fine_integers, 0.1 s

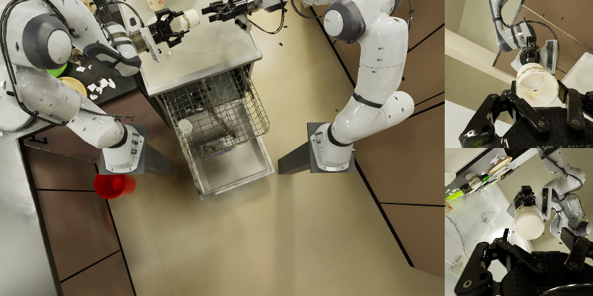R 456 88 235, -38 92 6, -78 -36 51, 87. L 426 169 240, 43 -90 -1, -45 -20 -87, 67. Camera -254 28 1129, 18 -1 -98, -1 -100 0
45585,8816,23528,-12337,14279,19059,8732,42570,16889,23999,10142,-19532,21691,6680

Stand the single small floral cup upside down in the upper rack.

45905,8924,23841,-12208,14053,19113,8766,42677,16488,24008,10181,-19274,21793,2695
